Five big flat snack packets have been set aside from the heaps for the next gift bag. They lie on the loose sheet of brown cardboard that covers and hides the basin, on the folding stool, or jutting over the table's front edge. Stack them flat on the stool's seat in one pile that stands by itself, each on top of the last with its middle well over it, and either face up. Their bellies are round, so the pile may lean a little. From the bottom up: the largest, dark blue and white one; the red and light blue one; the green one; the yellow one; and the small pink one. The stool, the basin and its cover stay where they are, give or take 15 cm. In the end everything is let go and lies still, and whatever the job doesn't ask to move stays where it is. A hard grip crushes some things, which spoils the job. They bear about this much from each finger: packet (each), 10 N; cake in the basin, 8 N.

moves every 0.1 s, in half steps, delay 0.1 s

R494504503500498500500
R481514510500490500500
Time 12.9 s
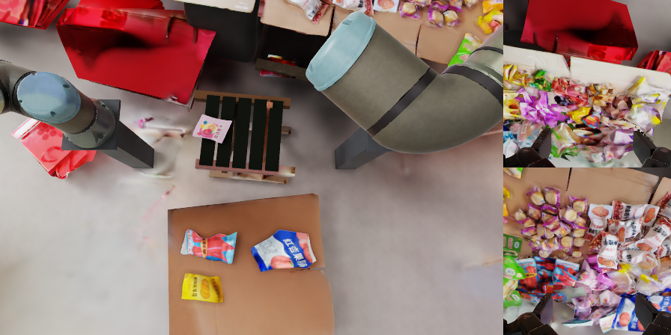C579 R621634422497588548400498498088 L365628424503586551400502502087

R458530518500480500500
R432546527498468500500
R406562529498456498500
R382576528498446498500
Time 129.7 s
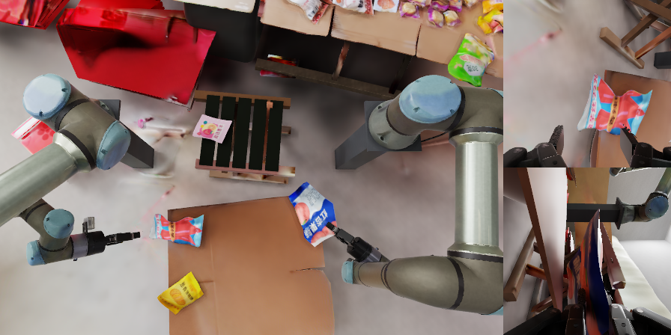C579 R571806254421490561508401494018 L394803244570570514569429513064

R498474496
R498484496
R498494496
hold
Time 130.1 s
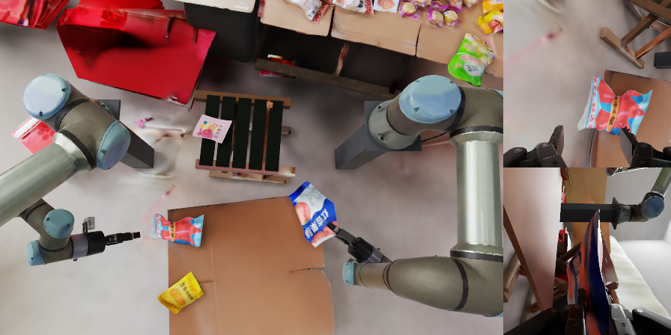C579 R571803254421489561509401493018 L394803244570570514569429513064

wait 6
R502494504500508500500
R505478510498530502500
R511458513498556502500
R519446508496572502500
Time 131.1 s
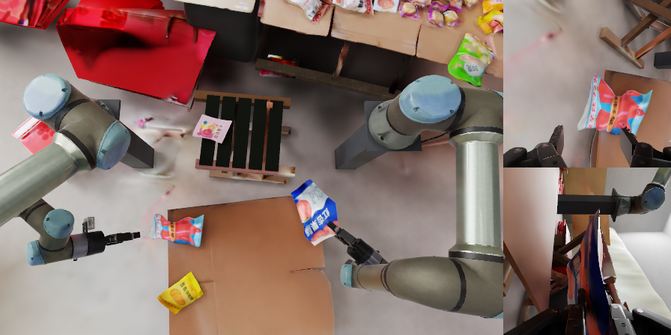C579 R571799255433489573509401493018 L394803244570570514569429513064

R524448502494570503500
R520464496494552503500
R510484495498524500500
R502496498500506498500
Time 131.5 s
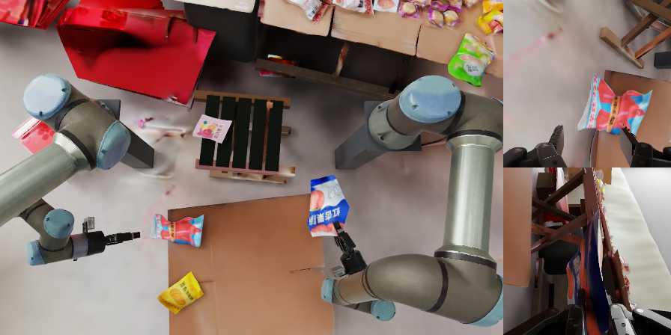C579 R575792255462490592507401493018 L394803244570570514569429513064

hold
hold
hold
hold
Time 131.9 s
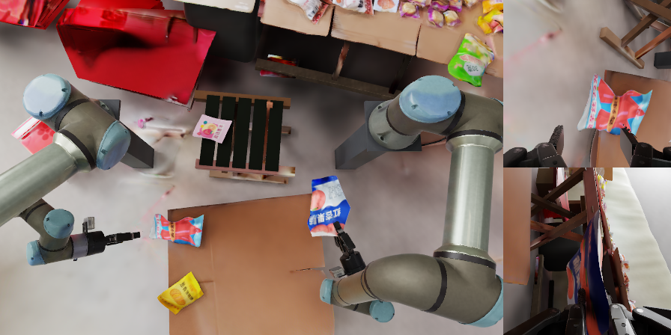C579 R575792255462491592507401493018 L394803244570570514569429513064

R500502502500504500500
R501502510500516500500
R502502520500534502500
R505502530500552502500
R509502529498568502500
R512502521498582500500
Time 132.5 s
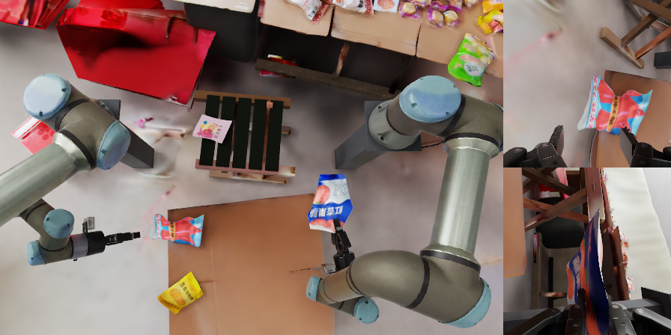C579 R575792259490491599506401491018 L394803244570570514569429513064

R513504507498592500500
R507506487496598500500
R497510470496602502500
R479510452494606503500
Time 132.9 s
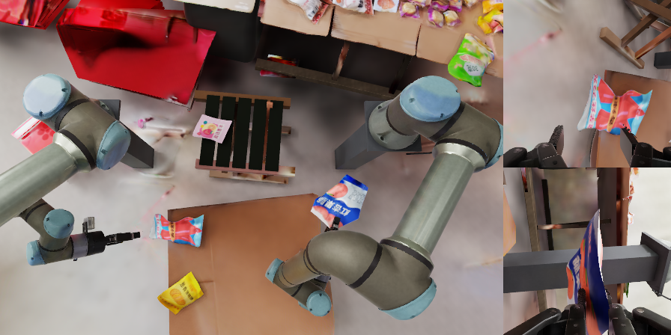C579 R577793258549494587501400492018 L394803244570570514569429513064

R459510436494606503500
R439508428494602503500
R417508428494596503500
R403508435494588503500
